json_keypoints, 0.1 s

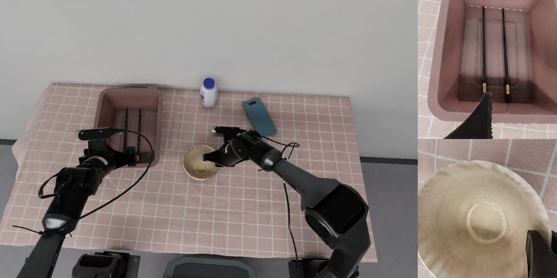R 320 -3 61, 7 27 -96, 13 -96 -26, 7. L 303 292 182, 61 -2 -80, 6 -100 8, 82. Camera 48 36 877, 40 0 -92, 3 -100 2
{"right": {"points": [311.8, -35.5, 176.1, 317.9, 10.1, 64.5, 321.4, -15.3, 57.4]}, "left": {"points": [230.2, 294.3, 277.3, 306.0, 241.2, 185.7, 299.6, 342.2, 178.0]}}

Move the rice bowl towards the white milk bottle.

{"right": {"points": [312.1, -34.5, 165.2, 315.4, 25.1, 57.4, 322.8, -28.4, 42.6]}, "left": {"points": [265.2, 296.8, 272.5, 334.4, 245.8, 174.7, 328.5, 346.6, 170.2]}}
